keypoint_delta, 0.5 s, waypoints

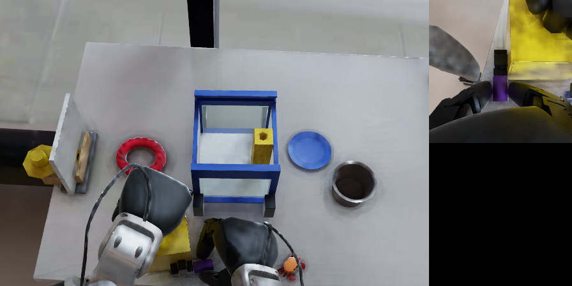R -17 752 215, -57 82 -9, -16 -1 99, 18, tips -14 73 127, -15 98 121, -50 42 51. L -77 687 251, -18 98 12, 59 1 81, 19, tips -6 62 120, -3 91 122, 41 35 57. Camera 773, -1 87 49, 100 1 0

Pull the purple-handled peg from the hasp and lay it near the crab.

R515500505499499515504500479i500500500 L501502501486500480509500511t500500500i500500500
